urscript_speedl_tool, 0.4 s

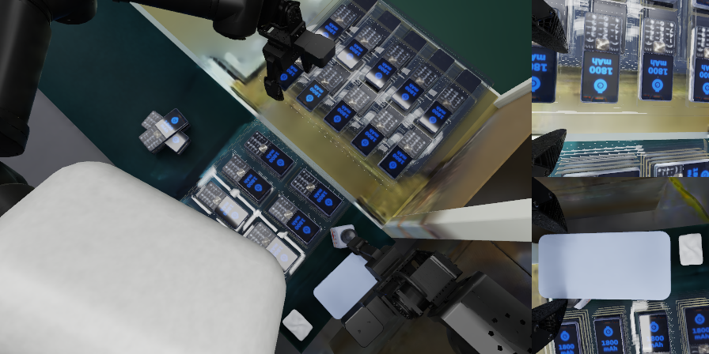R 220 732 -63, -3 100 2, -67 -4 74, 80. L 75 787 370, 25 94 -22, -66 0 -75, 92. Camera 891, 0 99 17, 100 0 0

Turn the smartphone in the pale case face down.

speedl(in_tool([-0.008, -0.062, 0.079, -0.04, -0.01, 1.01]), a=5) # right
rq_move(147) # right
speedl(in_tool([0.000, 0.000, 0.000, 0.00, 0.00, 0.00]), a=5) # left
rq_move(0) # left
